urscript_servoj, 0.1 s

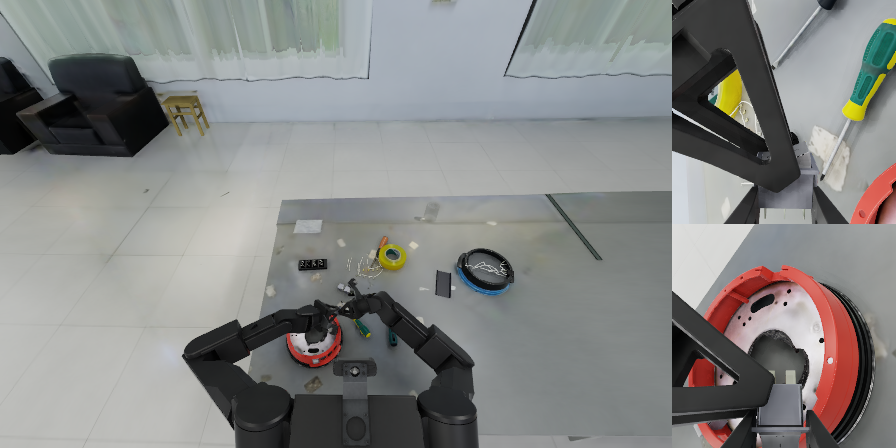R joints -37 23 47 -104 -77 -13 65, 402 27 157, 8 79 -61, 64 -51 -57, 24. L joints 49 -46 -69 115 -2 -29 -20, 401 56 158, 47 -71 -52, -56 22 -80, 25. Camera -91 21 1158, 69 3 -72, 2 -100 -2
servoj([-0.6541, 0.4008, 0.8274, -1.8139, -1.3497, -0.2308, 1.1269]) # right
rq_move(194) # right
servoj([0.8614, -0.8016, -1.1969, 2.0060, -0.0271, -0.5054, -0.3423]) # left
rq_move(190) # left

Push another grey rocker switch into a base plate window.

servoj([-0.6515, 0.4006, 0.8252, -1.8154, -1.3498, -0.2331, 1.1307]) # right
rq_move(255) # right
servoj([0.8623, -0.8025, -1.1991, 2.0065, -0.0280, -0.5020, -0.3410]) # left
rq_move(142) # left
